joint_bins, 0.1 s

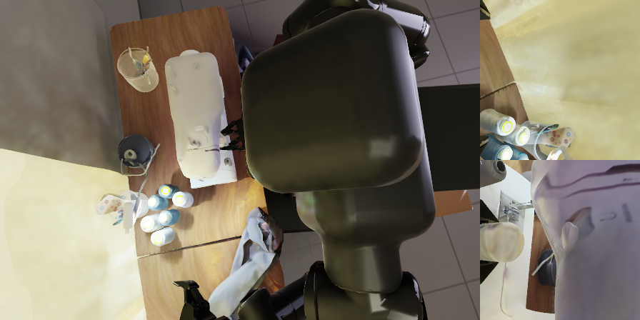R joints 61 -9 16 -123 8 -5 -5, 223 -112 124, 89 23 -39, 25 -97 0, 30. L joints 23 8 23 -152 -18 71 -54, 363 326 270, 79 -22 -58, -27 -96 0, 107. Camera 169 74 942, -1 -15 -99, -100 5 0

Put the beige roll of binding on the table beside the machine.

136 126 127 125 128 123 127 57 128 128 128 128 128 128 128 255
